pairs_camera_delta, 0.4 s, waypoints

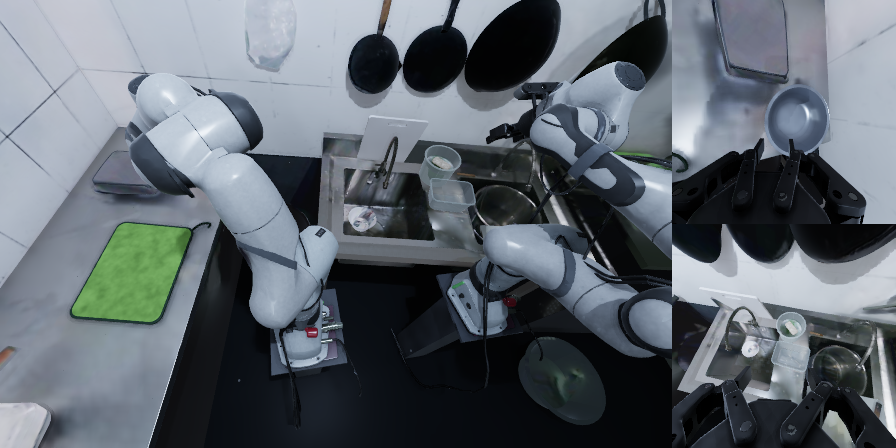R 520 -265 888, -14 6 99, 99 -9 15, 88. L -552 -283 1055, -16 21 97, 16 -96 23, 44. Camera 1274, 8 -55 -83

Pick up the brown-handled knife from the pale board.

L: position x=+8 y=+8 z=-6 rotation rx=-0.8 ry=+0.8 rz=+0.2 grip=-1
